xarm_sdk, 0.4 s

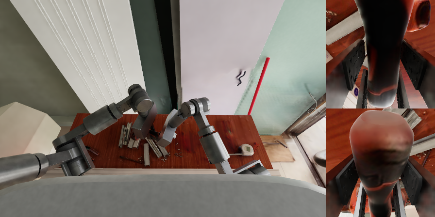R 445 13 108, 12 34 -93, -94 35 1, 40. L 463 61 113, -5 -13 -99, 94 -35 0, 40. Base. Head 0 52. Camera 62 -2 855, 61 0 -79, -1 -100 0
right.set_servo_cartesian([445.4, 13.3, 108.0, 179.3, 21.3, -110.9])
right.set_gripper_position(361)
left.set_servo_cartesian([463.3, 60.7, 112.8, -179.8, 8.0, 69.4])
left.set_gripper_position(362)
base.move(0.0, 0.0, 0.0)
head.move(0.0, 51.5)

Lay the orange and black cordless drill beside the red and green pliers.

right.set_servo_cartesian([443.2, 15.2, 109.1, 179.0, 21.5, -110.6])
right.set_gripper_position(0)
left.set_servo_cartesian([463.2, 60.8, 113.0, -179.9, 7.9, 69.7])
left.set_gripper_position(0)
head.move(0.0, 51.4)
